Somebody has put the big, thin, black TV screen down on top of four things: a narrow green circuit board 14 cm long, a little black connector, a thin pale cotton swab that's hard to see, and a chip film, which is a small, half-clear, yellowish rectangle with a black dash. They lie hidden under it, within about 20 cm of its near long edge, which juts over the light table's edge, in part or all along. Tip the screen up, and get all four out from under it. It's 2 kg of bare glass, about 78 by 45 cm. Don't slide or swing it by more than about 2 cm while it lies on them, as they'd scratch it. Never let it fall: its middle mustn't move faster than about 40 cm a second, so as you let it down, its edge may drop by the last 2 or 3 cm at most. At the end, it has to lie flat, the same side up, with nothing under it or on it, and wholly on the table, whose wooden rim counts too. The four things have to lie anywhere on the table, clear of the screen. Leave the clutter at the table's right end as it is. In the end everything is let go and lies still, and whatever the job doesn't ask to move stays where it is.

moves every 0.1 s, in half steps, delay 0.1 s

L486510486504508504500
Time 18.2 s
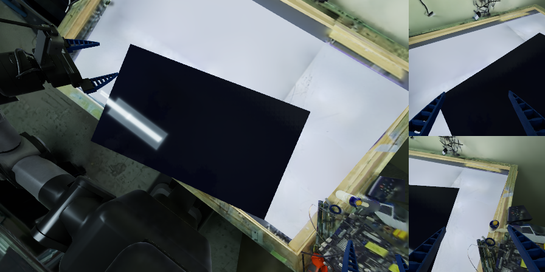C584 R588616182520559578596501474101e542616091 L419619305568559543553501415101e347619233

L473518473508516509500
L462526462511520509500e483512455
L459530453513522507500e481510440
L458532457510518507500
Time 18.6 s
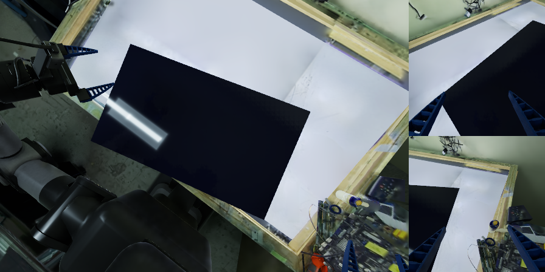C584 R588616182520559578596501474101e542616091 L413624298571560538540511409101e345622228

L462530453511518506500
L465530447513522504500e492520441
L469528452511520503500e489508438
L472530452513518502500
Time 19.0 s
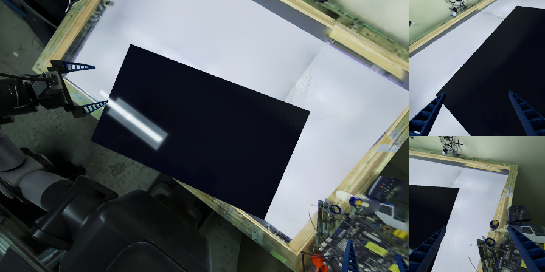C584 R588616182520559578596501474101e542616091 L406630288574559532525521405101e344627216

L474532445516520499500
L476530447513518499500e496502431
L478530446513518499500e498496426
L479532442517520497500
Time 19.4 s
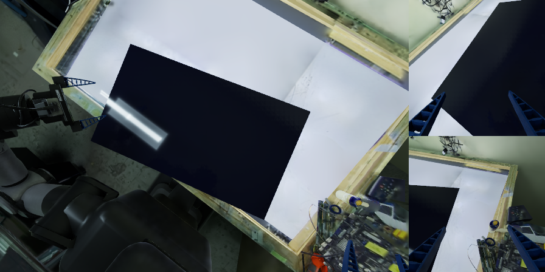C584 R588616182520559578596501474101e542616091 L401636277579555528511532406101e344629203

L483530446514516497500
L486524443516516496500e508492428
L489522435520518495500e511480419
L488520448514512494500
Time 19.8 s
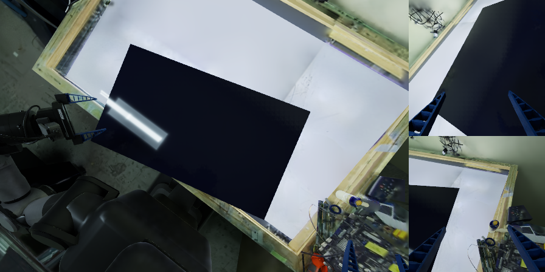C584 R588616182520559578596501474101e542616091 L398641265584549524499546411101e345628189

L492518446516512493500
L493518436523516492500e519470428
L493516448516512493500e515466441
L495518449516508493500
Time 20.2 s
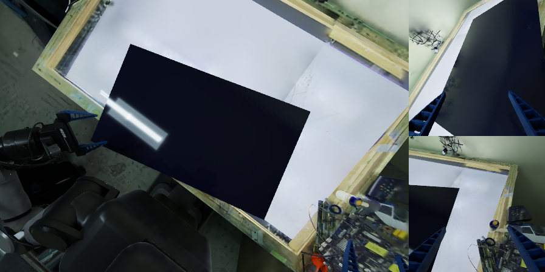C584 R588616182520559578596501474101e542616091 L397644254589541521492558419101e349624176

L498518438526512492500
L498516449518508493500e517458452
L498516449518506493500e517450455
L496520439527506490500
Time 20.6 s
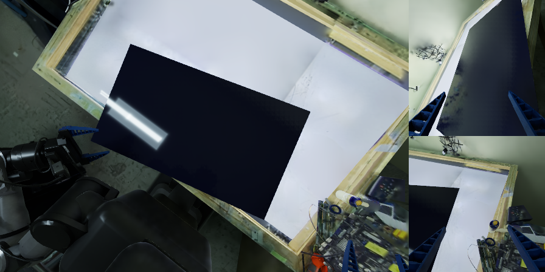C584 R588616182520559578596501474101e542616091 L397647244592533521490573432101e353618167

L496516456516502493500
L498516458517502494500e509452480
L499518448531506492500e504432487
L496532442531502492500
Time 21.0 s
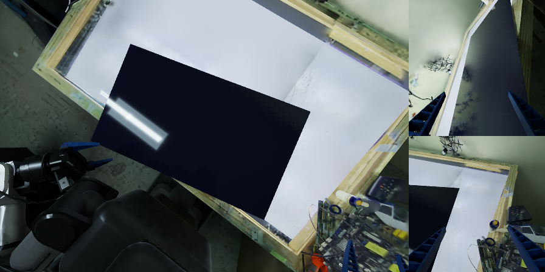C584 R588616182520559578596501474101e542616091 L397650233595523523491586449101e355610162

L498538446531500495500
L505550456531498497500
L512562466528498497500
L511548480521498496500e497524503
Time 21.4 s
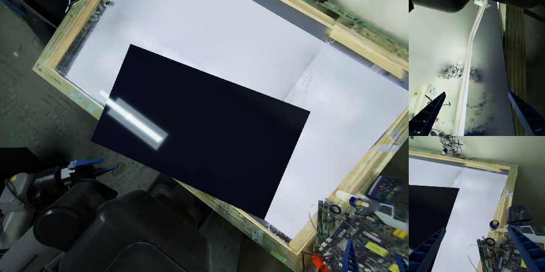C584 R588616182520559578596501474101e542616091 L398660224595515528493596472101e356606160

L514542486518498499500e500522503
L514542489518496502500
L516538490517496500500
L510532493514498500500
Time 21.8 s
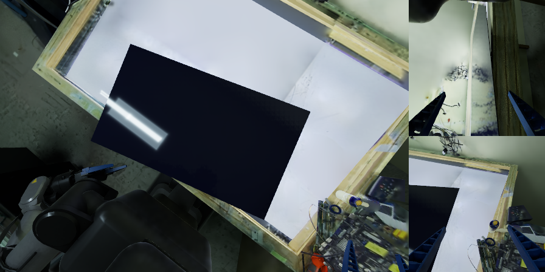C584 R588616182520559578596501474101e542616091 L400668222594511531493599485101e357612160

L507522496511498500500e491504511
L507516496508498500500e487494513
L506516492504500501500
L504516496504498501500
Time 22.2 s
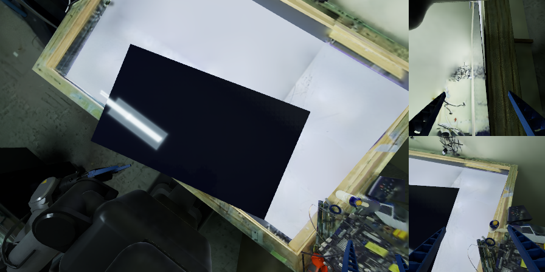C584 R588616182520559578596501474101e542616091 L402672221594509532493599492101e357614161

L504514499506498500500
L504512499
L506510497504500501500
L504508496504498501500
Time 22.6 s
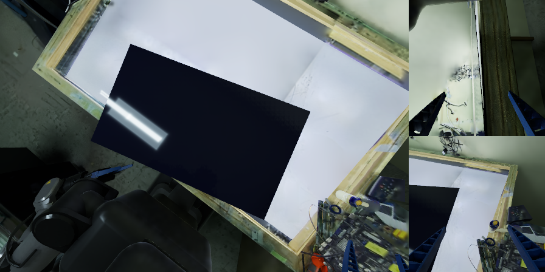C584 R588616182520559578596501474101e542616091 L403674220594509533492600495101e357616160

L503510497504498501500
L501508499
hold
hold
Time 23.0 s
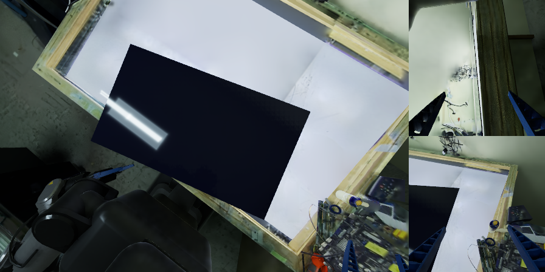C584 R588616182520559578596501474101e542616091 L403675220594509534492600497101e358618160

hold
hold
R496504501500496500500 L506500509501500499460
R492510500500494500500 L513502516501500496460
R486516500500490500500 L521500527501500493462
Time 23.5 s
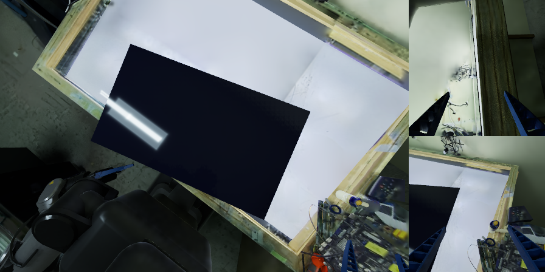C584 R587617182519559578597501476101e542616090 L404676221594508534493600498069e358619160

R483518500500488500500e480486480 L528500537503500492481
R482522501501486501500e476480476 L531500540503500492492
R484528496499488501500 L531500540503500492500
R480530497499486501500 L525498531504502493500
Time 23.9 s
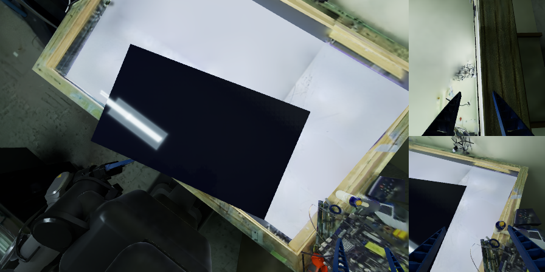C584 R583620183511559580599500486101e539615088 L409676229594502535498600499050e358624162

R476530498500484503500 L518498524503502494500
R475530500500482503500e486492489 L508498511500500497460
R473530501501480501500e486486486 L503498503499500499460
R473538498499480501460 L501484501496500501463
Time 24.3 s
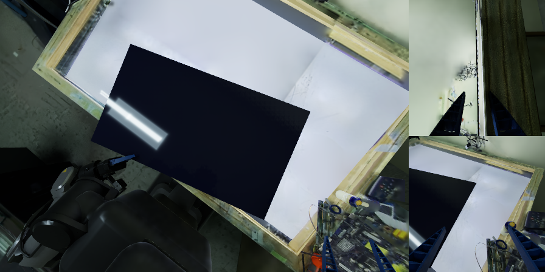C584 R578626183500558581600500500101e538616087 L412676232594500534500600500018e357625164

R473536498499480501460 L501472501493500501482
R473532498500480503460 L500444506490502504500
R475528500501482501471e494490494 L500426511486502506500
R480522500501486501484e493482490 L500434511489502506500
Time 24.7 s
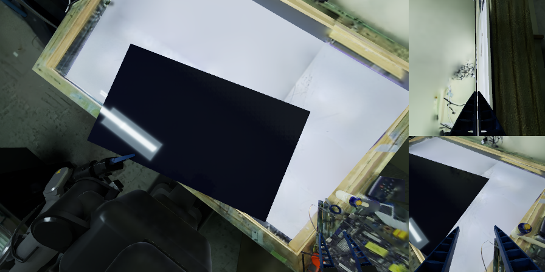C584 R572632183488558581599500514046e537616086 L412668233594506534496600491002e355617163

R482526498499488501495 L500440523490502504500
R480526500499486501500 L500438537489504506498
R477526500499484501500 L500434545489504506498e476434532
R479524501500484500500e503486500 L500440548489504506498
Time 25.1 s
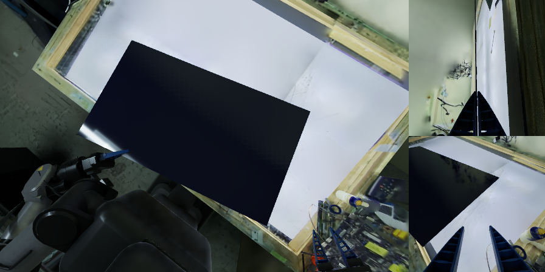C584 R568637182480558579597501524041e536614086 L411657239594514532492598482002e352605166

R477524503501484501500e501480499 L501444552489504506498
R479530498499484501500 L501446555491504506498
R479528498499484501500 L502448557491506506498
R477524500499484501500 L504450558491506506498
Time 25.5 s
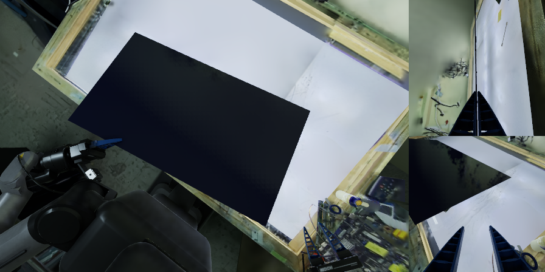C584 R564642183471558576593500536041e537612086 L411648250594521528487596474002e348596175

R477524500500484500500e507484504 L505450559493506507498e483480545
R479524501501484501500e508478503 L505452559493504507498e485484545
R479528498499486501500 L507452561494504506498
R479526498499486501500 L508454562494504506498
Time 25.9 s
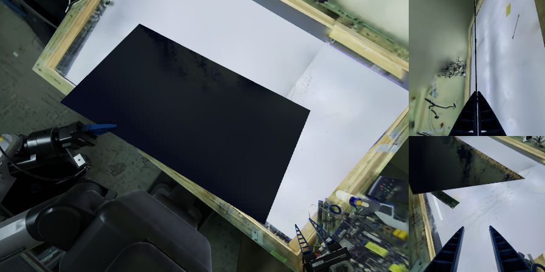C584 R560647183462558573589500546041e539611087 L412639262593527523481593468002e345590185

R477522500499484501500 L509452561493504507498
R480522500500484500500 L512450561493504507498
R482522501500486500500e511478509 L514452560493506507498
R482522501500486503500e514474509 L517450557493504507498
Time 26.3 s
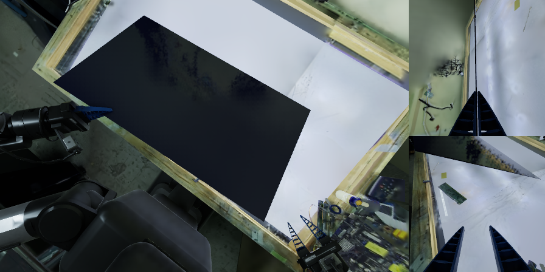C584 R555652183454557568582500557041e541609089 L414630275592534518475589461002e344584199

R480524497499486501500 L518446555491504508498e504480558
R480522497499488501500 L519446554491504508498e505482559
R482518501500488500500 L524442550491504508498
R483518500500486500500e515480513 L527438544489502511498
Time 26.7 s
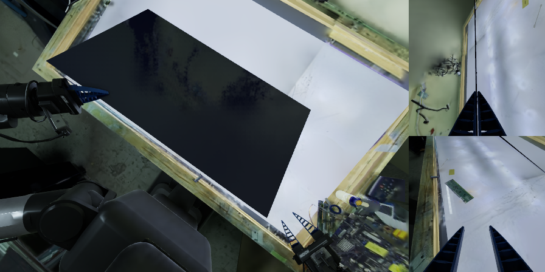C584 R552656182448557564578500563041e543607091 L417622284590541514469584455002e345579210

R483518500500488500500e517476514 L528436540489502511498
R486520497497490500500 L529438538489502511498
R484518498499490501500 L531440540487502510498
R486516500499490501500 L529442538489502508498
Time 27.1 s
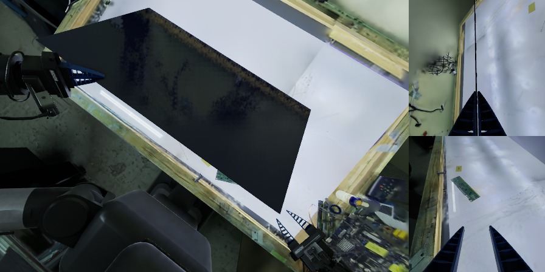C584 R549659182443557559572500569041e546604093 L422610292587549508462575446002e349574220

R492510500500494500500 L520462523494500506498
R493506501500494500500 L520468520496500504498e505512537
R493506501e510482510 L521466521493502504498e508520548
R494506500500494500500e508478511 L524462524497502503498
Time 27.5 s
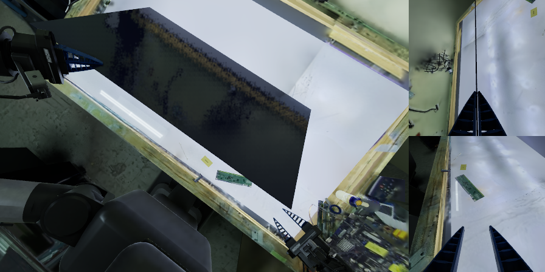C584 R547661183441557557569500573041e547603094 L425604298583555505458569441002e352574231

R494508497 L520466517497502503498
R496508499 L518472513
R494504500500498500500 L514478509497502500498
R494504500500496500500 L513480507e507520530
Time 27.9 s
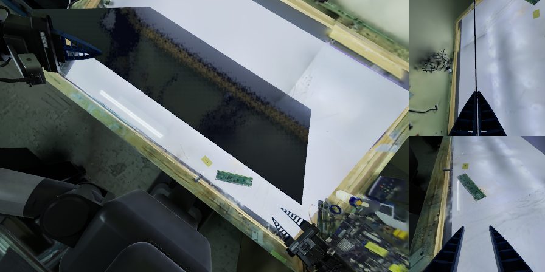C584 R546662182440557556568500573041e548601096 L428601301582557504457566439002e354576237

R496504501e508486511 L511482506499502499498e504522527
R497504500500496500500e508484511 L513482504500502500498
R497506497 L511482503
R496506499499498501500 L511484503499502499498
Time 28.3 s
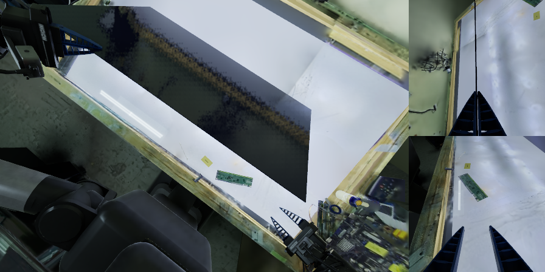C584 R545663182439558554566500575041e549599097 L429599302581558503456565438002e356578241

R496504499 L510484504
R499502501500498500500 L510484501
L507486499
L506488497e501510507
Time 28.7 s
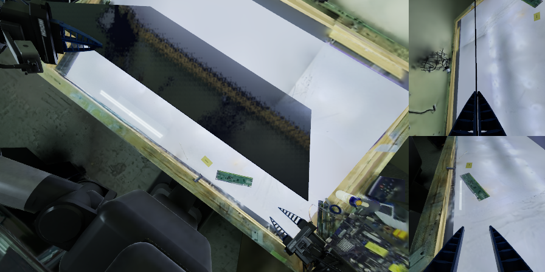C584 R545663182438557553565500576041e550599097 L429598303581559502455564437002e357579243

L506488497e501510507
L507488496
L506488497
L506490497
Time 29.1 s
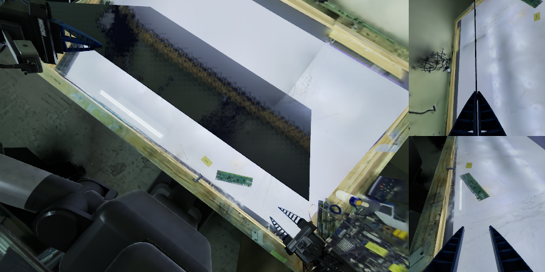C584 R545663182438557553565500576041e550599098 L429598303581558502455564437002e357579243

L504492499
L503494500
L503496500
hold
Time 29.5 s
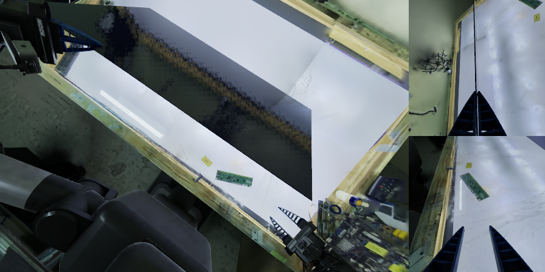C584 R545663182438557553565500576041e550599098 L430597303582558501455564438003e357580243

hold
hold
hold
R487504510500494500521
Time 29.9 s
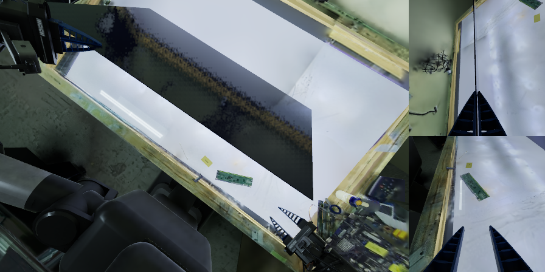C584 R545663182438557553565500576041e551597099 L430597303582558501455565438003e357580243

R474508520500488500521
R456512532500478500513
R447516541500474500500
R450518535496474499500
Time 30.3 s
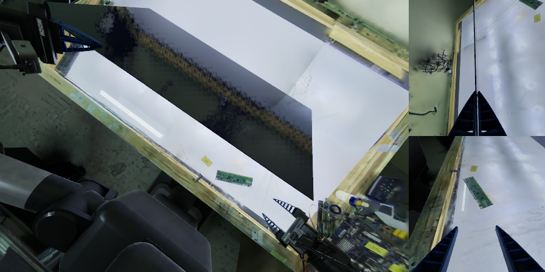C584 R538666187432558545556501583062e555597106 L430597303582558501456565438003e357580243

R440512553503470500500e524610527
R432508565506466500500e526612550
R434504565507468501500
R446506550504474501500
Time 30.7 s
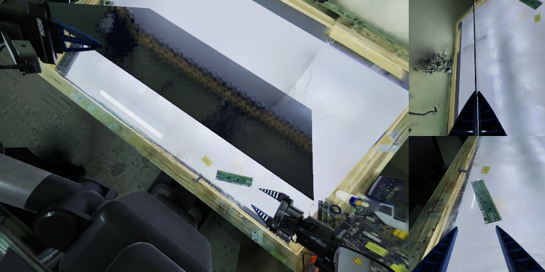C584 R527669196424557531539501592062e559611114 L430597303582558502456565438003e357580243

R456508541503478500500
R464506532501482499500
R472506525500486500500e510512544
R477504520501490501500e510502535
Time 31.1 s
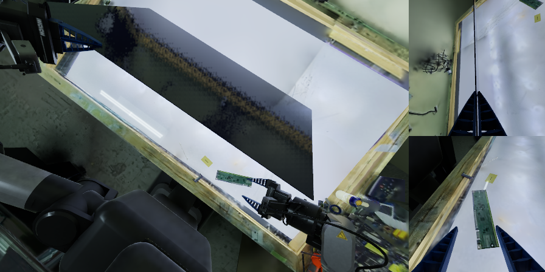C584 R519671203421557521526500597062e562620125 L430597303582558502456565438003e357580243

R484504515500492500500
R486502511500494500500
R487504510500494500500
R489504508
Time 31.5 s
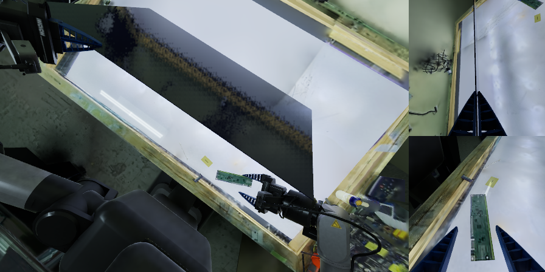C584 R516672206420557518522500598062e563620129 L430597303582558502456565438003e357580243

R490504507500496500500e506488517
R491504506500494500500e507484516
R494502506
R490502507500496500500
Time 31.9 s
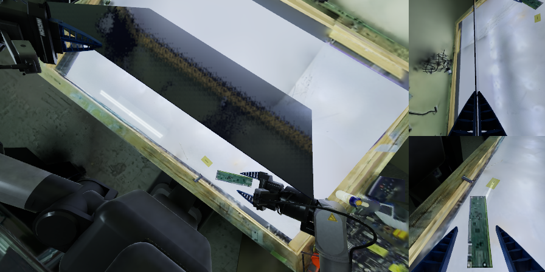C584 R515672207419557516519500598062e563620132 L430597303582558502456565438003e357580243

R493502504
R496502501
Re503490503
Re503490503
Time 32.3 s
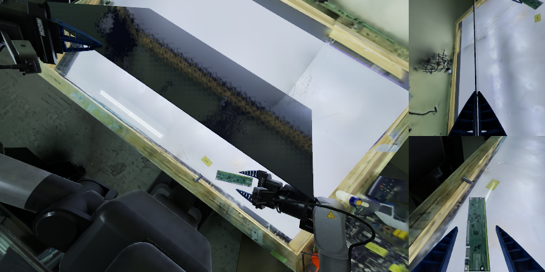C584 R514672207419557515518500598062e563620133 L430597303582558502456565438003e357580243

hold
hold
hold
hold
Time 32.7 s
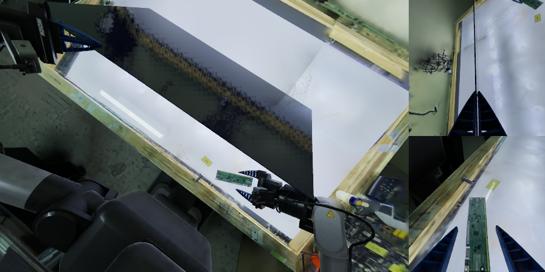C584 R514673207419557515518500598062e563619133 L430597303582558502456565438003e357580243

R497504500
R496508501
R496508501
R496508499
R496510499
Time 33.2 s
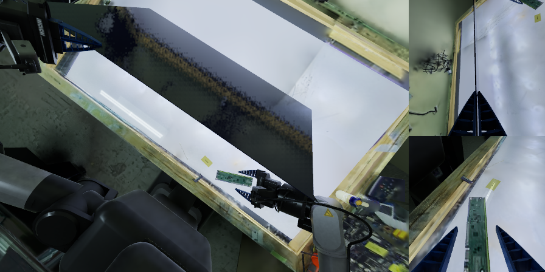C584 R514674208419557515518500598062e564619133 L430597303582558502456565438003e357580243

R494512500e503490506
R494510500e503488506
R499508499
R497508500
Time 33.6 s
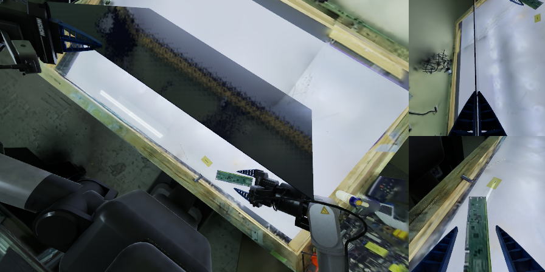C584 R512676207419557515518500598062e564618134 L430597303582558502456565438003e357580243

R496510501
R497508500
R499508499
R500512500
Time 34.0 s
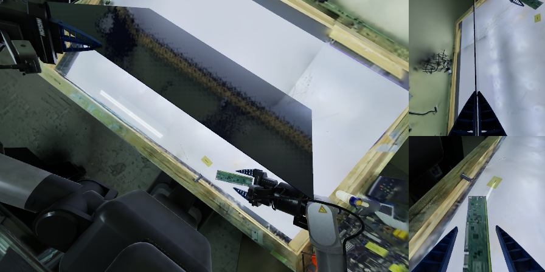C584 R512677208419557515518500598062e564619134 L430597303582558502456565438003e357580243

R500514500
R500512500e501494504
R501514499e501492504
R500500500500500500500
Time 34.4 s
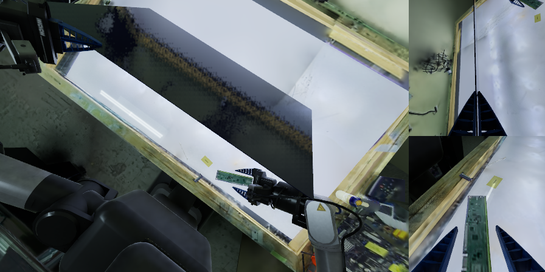C584 R511678208419556515518500598062e564619135 L430597303582558502456565438003e357580243

hold
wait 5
R504500499
R509502497499500499500
R506502497499500499463
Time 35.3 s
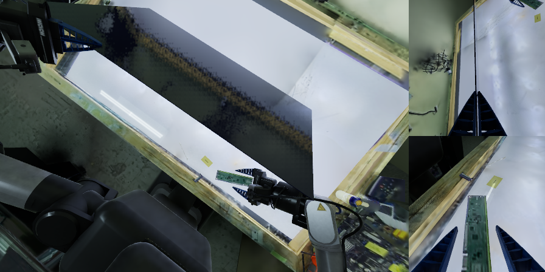C584 R512678208419556515518500598056e564618135 L430597303582558502456565438003e357580243

R501502499500500497463
R501502499500500497476
R501502499500500500490
R501502499500500500491
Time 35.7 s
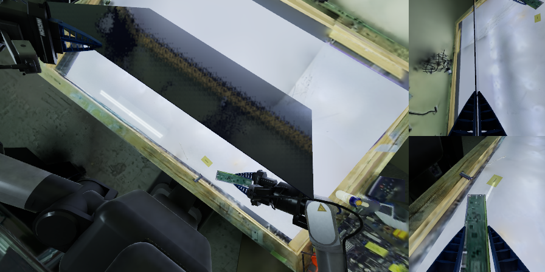C584 R512678208419557515518500598035e564617135 L430597303582558502456565438003e357580243

R500502500500500500491
R500492500
R500482500
R500464500
R500450503
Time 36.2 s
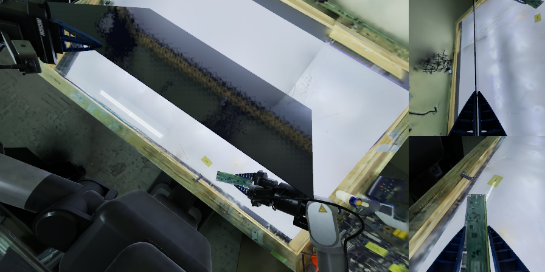C584 R512675207419557515518501598035e564616134 L430597303582558502456565438003e357580243

R500464503
R499484504
R499494501
R499494501
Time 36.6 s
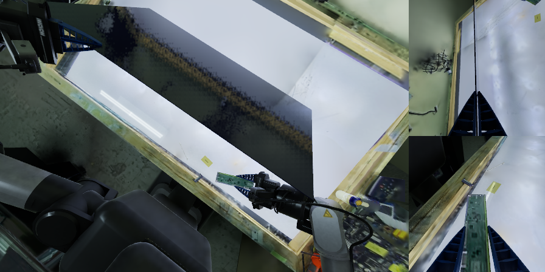C584 R512671207419557515518500598035e564614134 L430597303582558502456565438003e357580243

R499494501
R497494503
R499496501
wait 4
R510500485500504500490
R519500468500508500490
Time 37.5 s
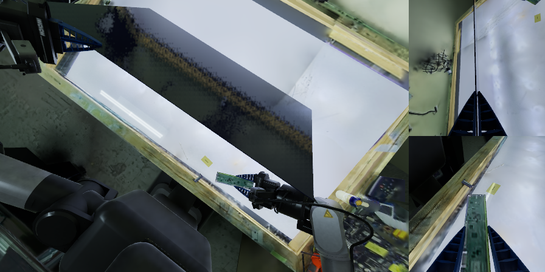C584 R513670207419557516519500598035e564612131 L430597303582558502456565438003e357580243

R530504448499514499490
R534504438499518499490
R536506434497518500490
R534506432497518500490
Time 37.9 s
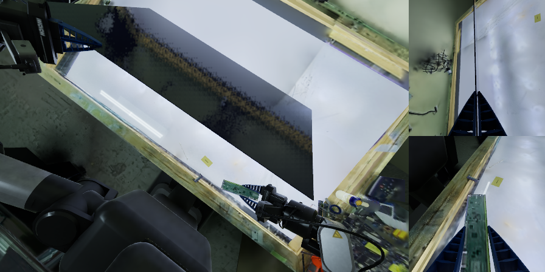C584 R519670196422557524529499596035e562603120 L430597303582558502456565438003e357580243

R534506432497518500490
R536508431497518500490
R536508431497518500490
R536508428494518500490
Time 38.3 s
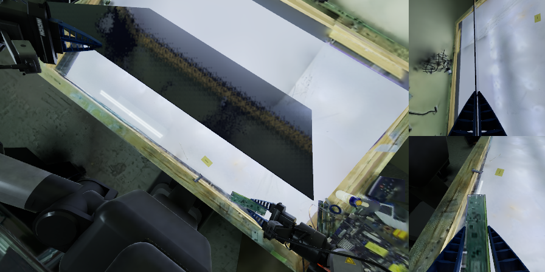C584 R526670183425556534540498591035e557591111 L430597303582558502456565438003e357580243

R536508431494518500490
R536514431497516500490
R535520430497514500490
R533520434496512501490
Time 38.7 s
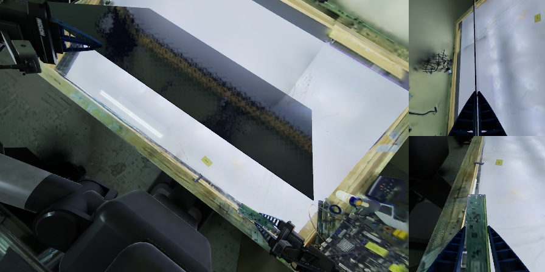C584 R533672171429557542550498587035e554583109 L430597303582558502456565438003e357580243

R526522446496506501490
R522528456
R510520476
R503516489
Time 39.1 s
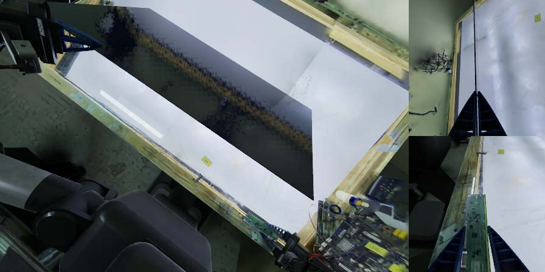C584 R537675163430557543552500585035e553583108 L430597303582558502456565438003e357580243

R499516496
R499514496500500500522
R499508496499500499522
R499504496497500500515
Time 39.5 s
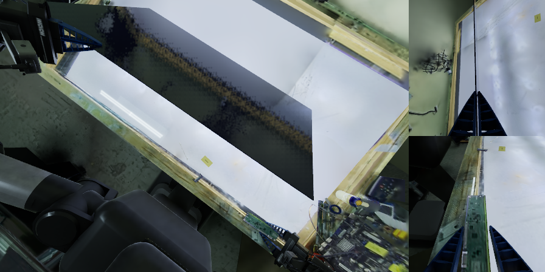C584 R537677162430557543552500585055e554584108 L430597303582558502456565438003e357580243

R499502496
hold
hold
hold
